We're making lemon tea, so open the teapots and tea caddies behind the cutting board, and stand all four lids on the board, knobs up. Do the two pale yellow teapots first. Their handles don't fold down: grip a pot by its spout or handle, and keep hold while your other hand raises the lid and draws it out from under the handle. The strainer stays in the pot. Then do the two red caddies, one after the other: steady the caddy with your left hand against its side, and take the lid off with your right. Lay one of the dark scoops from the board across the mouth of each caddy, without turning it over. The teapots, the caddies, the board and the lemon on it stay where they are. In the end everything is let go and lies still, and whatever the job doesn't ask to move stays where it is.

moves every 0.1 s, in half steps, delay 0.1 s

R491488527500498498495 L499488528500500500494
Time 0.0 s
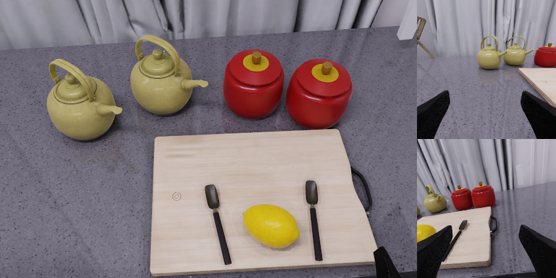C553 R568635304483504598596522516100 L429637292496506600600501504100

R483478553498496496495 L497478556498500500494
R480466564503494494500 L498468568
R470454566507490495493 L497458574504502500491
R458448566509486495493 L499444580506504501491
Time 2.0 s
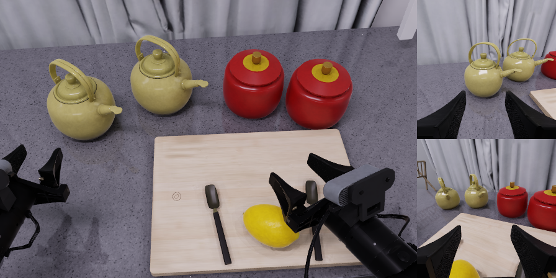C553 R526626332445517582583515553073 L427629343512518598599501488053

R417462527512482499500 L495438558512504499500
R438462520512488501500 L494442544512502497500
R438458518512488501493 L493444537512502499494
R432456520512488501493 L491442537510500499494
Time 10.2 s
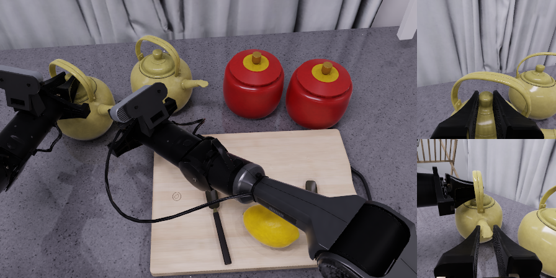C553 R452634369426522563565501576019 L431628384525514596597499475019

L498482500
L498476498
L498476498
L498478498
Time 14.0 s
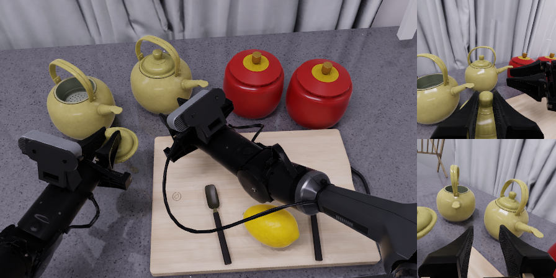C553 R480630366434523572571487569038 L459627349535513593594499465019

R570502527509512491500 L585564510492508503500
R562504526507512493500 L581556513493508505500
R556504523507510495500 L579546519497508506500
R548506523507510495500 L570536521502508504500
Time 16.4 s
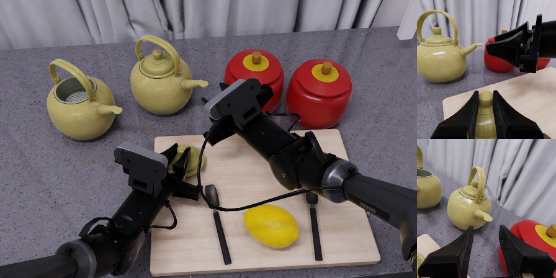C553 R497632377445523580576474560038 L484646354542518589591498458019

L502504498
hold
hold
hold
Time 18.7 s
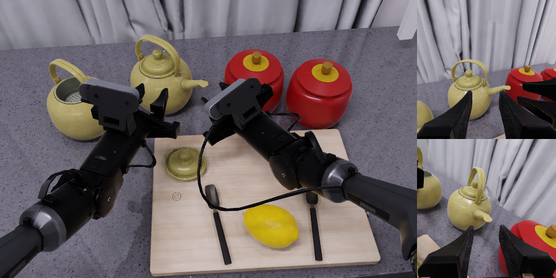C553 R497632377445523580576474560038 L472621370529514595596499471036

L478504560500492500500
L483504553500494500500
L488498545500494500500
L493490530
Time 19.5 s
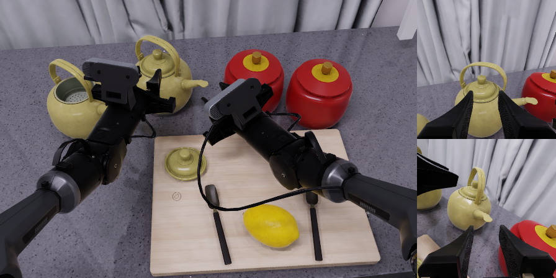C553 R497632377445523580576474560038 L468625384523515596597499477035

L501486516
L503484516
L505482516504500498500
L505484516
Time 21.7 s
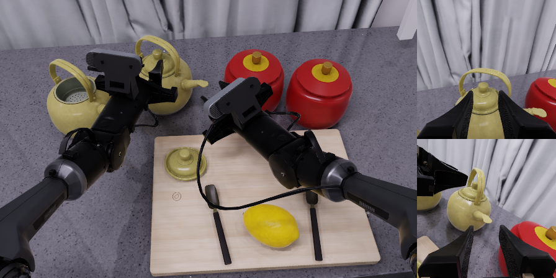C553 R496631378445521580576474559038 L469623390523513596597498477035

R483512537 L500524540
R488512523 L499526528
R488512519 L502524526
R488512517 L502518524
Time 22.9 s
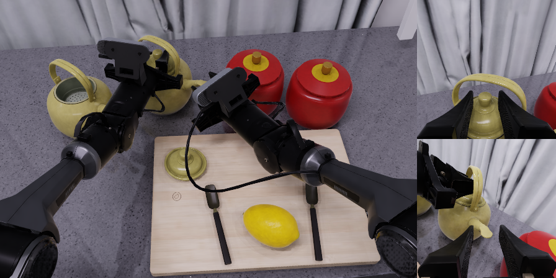C553 R492634386445521581577475559038 L470627400523514596597499477035

L498506504
L498504502
R500496500 L498504502
R500494500 L498504502
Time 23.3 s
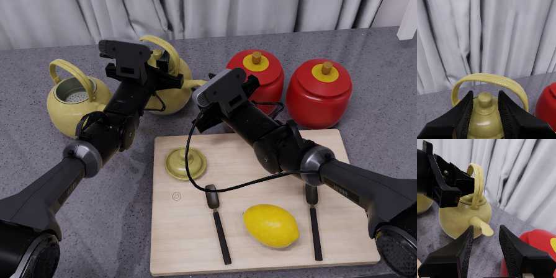C553 R492635386445522580576475559038 L470628401523514596597499477035

R500494500 L498504502
R500494500 L498504502
R500496500
hold
hold
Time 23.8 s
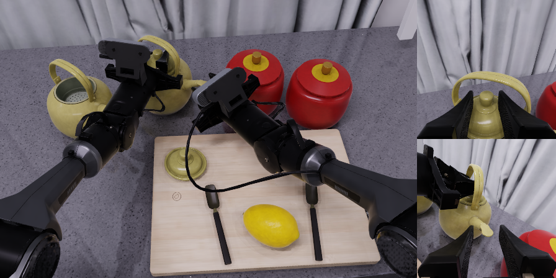C553 R492634386445522580576475559038 L470628401523514596597498477035

hold
R500498500500502500495 L500498500502500500495
R500498500500502500495 L500498500502500500495
R500500500500500500490 L500498500502500500490
R498500500500500500490 L500498500502500500490
R498500500500500500490 L500498500502500500490
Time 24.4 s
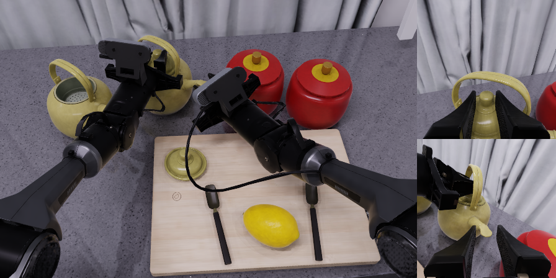C553 R492634386445522581577475559026 L470628401523514596597498477023

R498500500500500500490 L500500500502500500490
R498500500500500500490 L500500500500500502490
R498500500500500500490 L500500500500500502495
R498502500500500500495 L500500500500500502495
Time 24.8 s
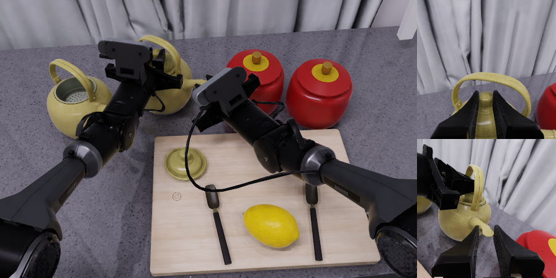C553 R492634386445522581577475559022 L470628401523513596597499477019

R500500500500500500495 L500500500500500502495
R500500500500500502495 L500494500500500502505
R500500500500500502505 L500490500
L500488500
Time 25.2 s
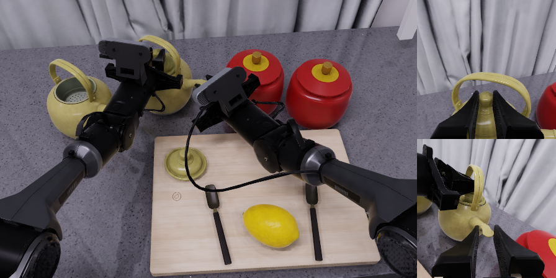C553 R492634386445522581577475559022 L470628401523514596597499477019

L500482498
L500476498
L500474498
L500474498
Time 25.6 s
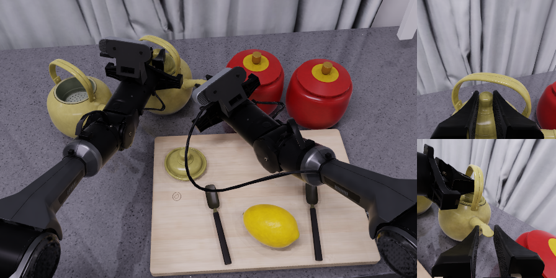C553 R492634386445522581577475559022 L470628401523515596597500477019

L500476496
L500476496
L500476496
L500476496
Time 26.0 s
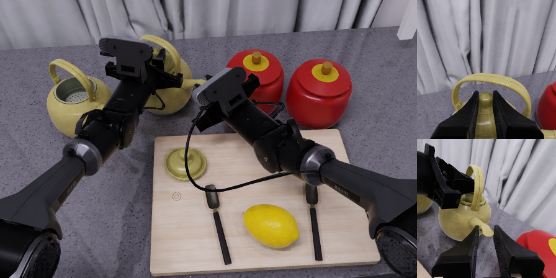C553 R492634386445522581577475559022 L470628401523515596597500477019

L500476496
L500480496
L500484498
L500494500
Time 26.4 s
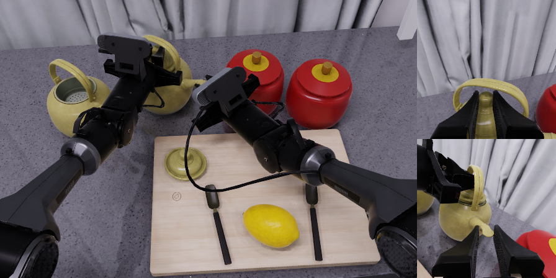C553 R492634386445522581577475559021 L470625401523514596597500477019

hold
hold
hold
L495500489498496498500
L488498481498492498500
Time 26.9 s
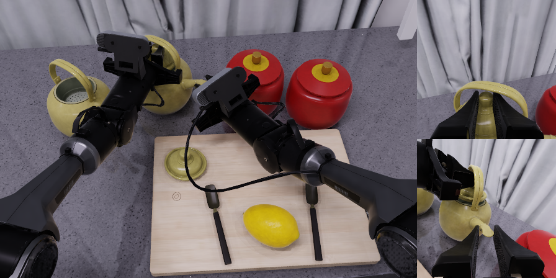C553 R492634386445522581577475559021 L470624401523514596597500477019

L483498470498488500500
L481498464500486500500
L482498458500484500500
L480498452500482500500
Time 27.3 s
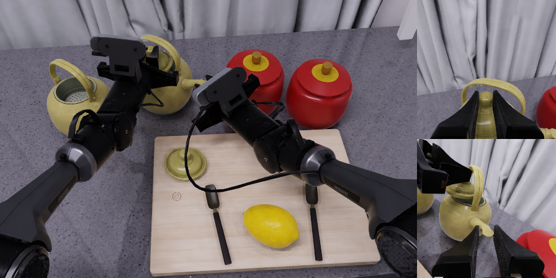C553 R492634386445522581577475559021 L467622395516514598599499484019

L483500444500486500500
L486502436500490502500
L485510428498494502500
L483516420
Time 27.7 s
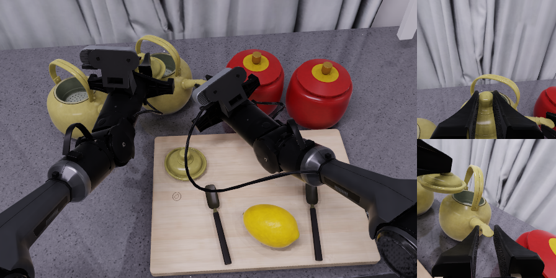C553 R492634386445522581577475559021 L464619385510513599600497491019

L489520445
R500500500500500498517 L497522449498504504500
R500500500500500498517 L503522446496510504500
R500502500500500498511 L526520436493522505500
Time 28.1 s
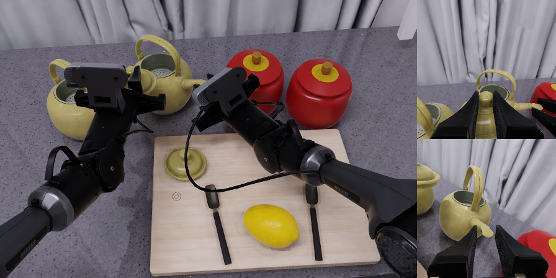C553 R492634386445521581577475559036 L461617374510512599600497490019

L546512434493532505500
L547518452493528505500
R507500491 L545540450491526505500
R512496481 L544562442489522507500
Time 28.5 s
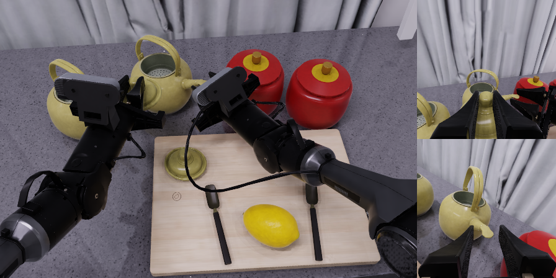C553 R492634386445521581577475559037 L466613365522510597598498478019

R517494473 L542572432488522505500
R514492479 L532560453491516505500
R520488480496502500500 L530556455494516503500
R528486476494502499500 L533560447494516503500
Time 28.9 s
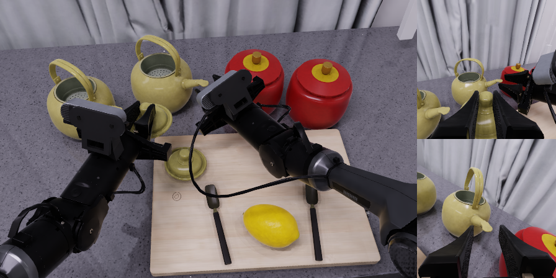C553 R494632382445522581577475559037 L471618354532513594595499468019

R537484473490504499500 L536568435492518501500
R551480473482508498500 L538572433492518503500
R563478472474510496500 L536572437492518503500
R563480474472512497500 L531570447492516503500
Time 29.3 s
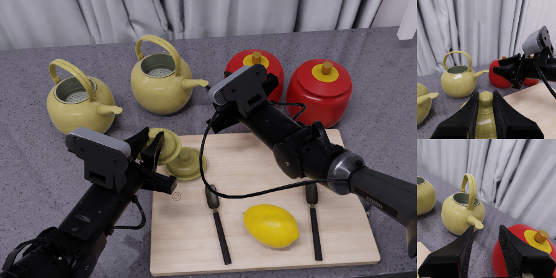C553 R500626379447524582578477558037 L475622343540514591592499460019

R572490483470516497500 L526568454492512503500
R579500491468518497500 L524568458492512503500
R585508496466520497500 L524568460492510503500
R588510502468522499500 L522568462492510503500
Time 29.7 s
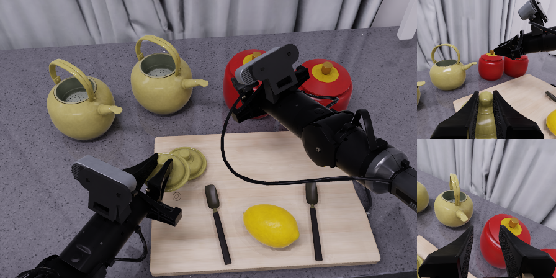C553 R514620376456536582584485552037 L479627333547514587588499453019

R588508506468524499500 L521568464492510503500
R577510509472522497500 L517566469491508505500
R579514509472522497500 L517566469491506505500
R581516510474522500500 L517566467491508505500
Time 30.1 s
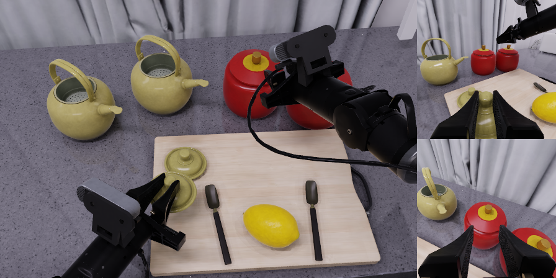C553 R526617378465545582590491543037 L481631328551513585586499448019

R560520507478516500500 L512560479491504505500
R556520507480514500500 L510560483491504505500
R556520507480516502500 L512564481489504505500
R560520507478516500500 L510572483489504505500
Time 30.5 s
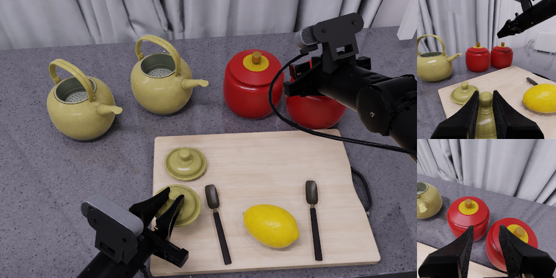C553 R539616380473551582594495534037 L483633323554512583584499445019

R560520507478518500500 L509576487489504507500
R552524505480516500500 L507578495489502509500
R546528506480514502500 L504578498489500509500
R532532505484508501500 L504570500489500509500
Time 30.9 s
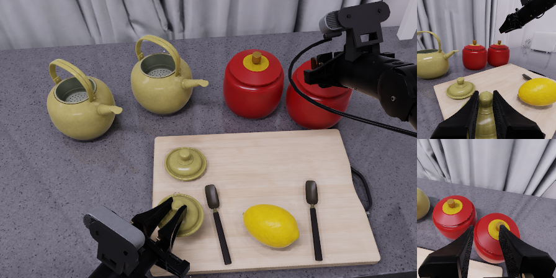C553 R547614381479555581596498526037 L484637321556512582583498444019

R526534506484506499500 L502568502489500507500
R521538508484506499500 L502566502489500507500
R517540508484504499500 L500566500487500507500
R513544509484504499500 L500560500487500509500
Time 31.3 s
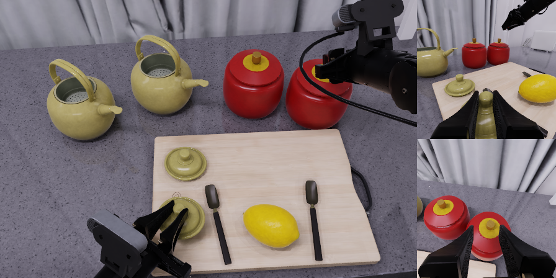C553 R551614381482557580597499522037 L484639321556511582583499444019

R509546511484504499500 L500556500487500509500
R507546511486502501500 L500556500487500509500
R505548512486502499500 L500554500487500509500
R503548512488502499500 L500556500487500509500
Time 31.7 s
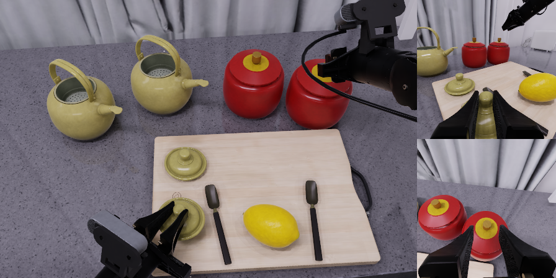C553 R553615383483558580598500520037 L484641321556512582583499444019

R499544512488502499500 L500546500489500507500
R497538508490500499500 L500530500494500503500
R497532506492500499500 L500514500
R498530504492500499500
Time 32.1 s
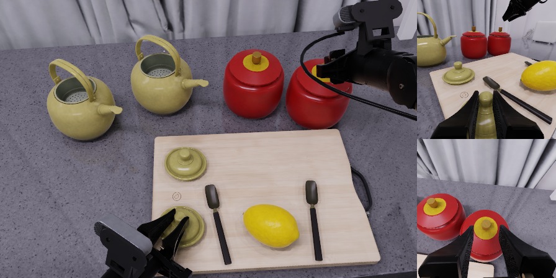C553 R553617384484559579598500520037 L484646321555518581583499444019

R498530504492500499500
R498532502492500499500
R498526502492500499500
R498518500494500499500
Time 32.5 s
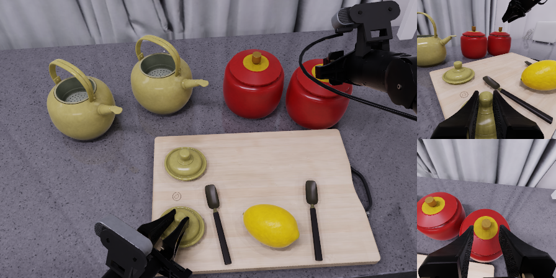C553 R553620385484561578598500520037 L484646321555517582583499444019

R498512498
R500506496
R498504496
R498504498
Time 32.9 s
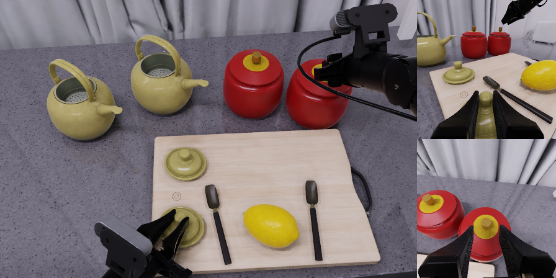C553 R553621385484561577598501520037 L484646321555517582583499444019

R500502498
hold
hold
hold
